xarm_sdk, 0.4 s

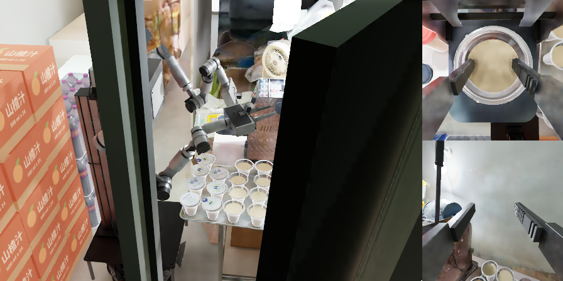R 588 -161 478, 92 37 15, 37 -93 -1, 52. L 457 216 235, 41 0 -91, 0 -100 -1, 50. Camera 493 -1561 1277, -8 82 -56, 99 10 0
right.set_servo_cartesian([588.3, -160.9, 477.9, -3.5, -81.1, -154.7])
right.set_gripper_position(478)
left.set_servo_cartesian([457.3, 216.2, 235.5, -179.6, -24.5, -0.3])
left.set_gripper_position(465)

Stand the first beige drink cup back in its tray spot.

right.set_servo_cartesian([586.9, -156.9, 478.5, -3.8, -81.1, -154.2])
right.set_gripper_position(479)
left.set_servo_cartesian([455.8, 216.2, 249.4, -179.7, -24.6, -2.3])
left.set_gripper_position(488)
